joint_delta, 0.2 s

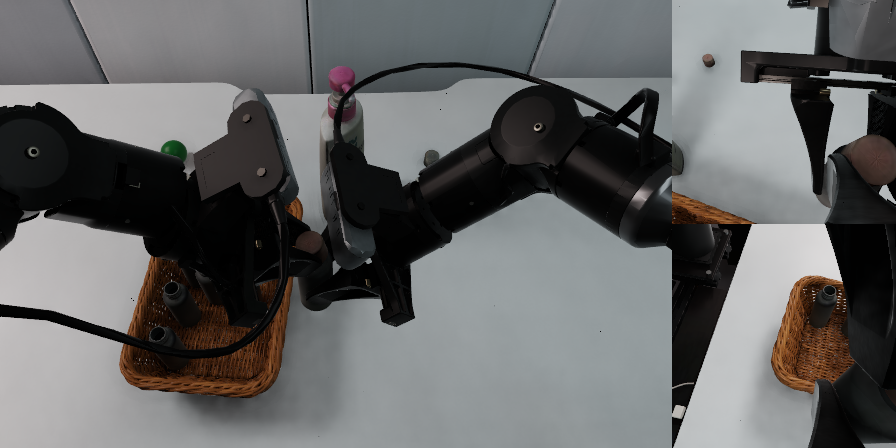R joints 32 95 -73 51 62 -89, 232 23 259, -13 74 -66, 99 16 -1, 30. L joints -31 76 -67 -43 54 62, 229 36 312, 20 -67 -71, -96 -29 0, 23. Camera 3 2 696, 55 1 -84, 0 -100 -1

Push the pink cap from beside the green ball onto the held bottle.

R501500499502500501488 L463532434617554382489
